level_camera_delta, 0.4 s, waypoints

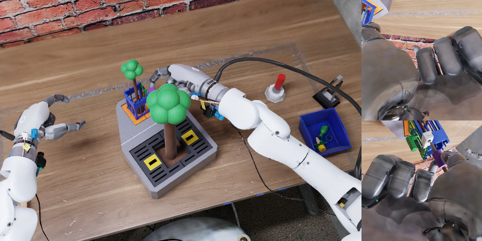R -76 906 548, -75 65 -14, 11 -9 -99, 11, tips -51 -156 226, -52 -177 229, -26 -148 133, -5 -150 127, 11 -158 120. L -296 941 497, 46 82 35, -61 0 80, 73, tips -84 127 218, -83 213 217, -34 149 119, -15 153 120, 4 157 115. Camera 1112, 0 89 46, 100 0 0

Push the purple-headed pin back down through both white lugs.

R499504502500500500489t499501500i500501500 L500500500500500500502t500500500i500500500m500500500
